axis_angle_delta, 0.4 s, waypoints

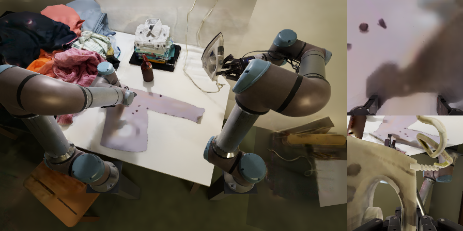R 426 -223 329, -19 98 -6, -96 -20 -18, 23. L 467 321 3, 1 0 -100, -41 91 -1, 87. Camera -192 -32 1053, 47 2 -88, 0 -100 -2

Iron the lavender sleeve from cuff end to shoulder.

right position: 0.8 -0.4 -16.3; rotation: -0.13 0.96 0.26 1.0; gripper: 0.0
left position: 0.0 0.0 0.0; rotation: -0.35 0.35 -0.87 0.7; gripper: 8.8
